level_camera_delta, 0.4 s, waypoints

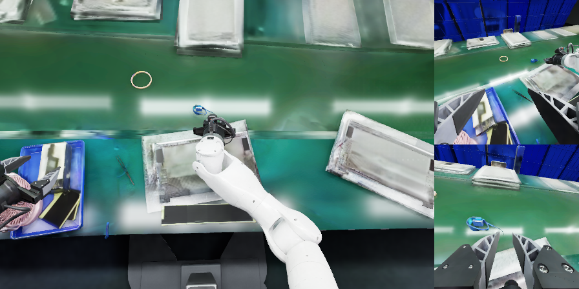R 48 876 450, 11 55 83, 99 -11 -5, 23. L -406 652 193, 29 60 75, 93 0 -36, 80. Camera 933, 5 93 37, 100 -6 0

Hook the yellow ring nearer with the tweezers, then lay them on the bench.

R713460566509534495501
